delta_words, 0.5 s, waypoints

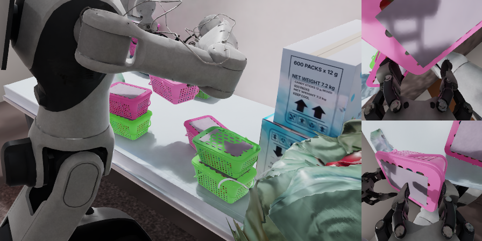R 21 529 1277, -33 81 48, 47 58 -67, 60. L -118 528 1355, 10 90 -43, 15 -44 -89, 83. Camera 833, -1 49 87, 100 1 0

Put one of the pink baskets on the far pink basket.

R right 52 up 1 near 29 tipaway 1 cw 5 tipleft 1 close 4 L right 71 down 1 near 29 tipnear 1 cw 7 tipright 1 close 3
